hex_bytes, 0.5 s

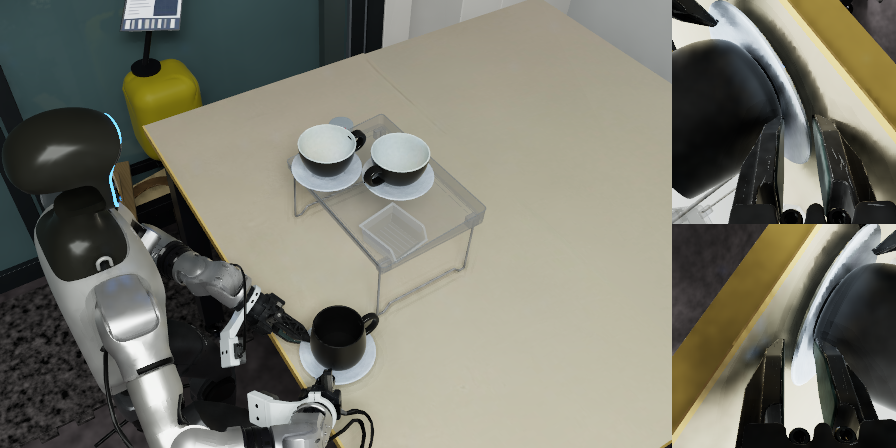R -7 1002 579, 15 58 80, -7 -80 60, 17. L -52 1002 665, 77 59 -25, -49 80 35, 16. Camera 1020, 0 73 68, 100 -1 0

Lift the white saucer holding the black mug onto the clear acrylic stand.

802804805812804802FFF7FF7FE80D8127ED7F1FFF
